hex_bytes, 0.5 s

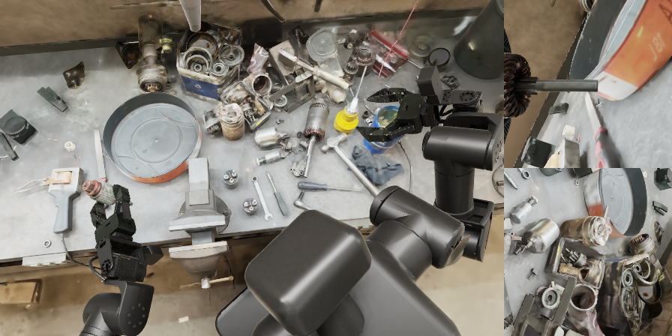R 282 730 449, -74 57 34, 43 3 90, 95. L -392 835 265, -43 34 83, -75 38 -54, 54. Camera 1001, 1 93 37, 100 -1 0

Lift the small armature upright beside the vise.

80080080080080080000079052A650AFB639B41DCA
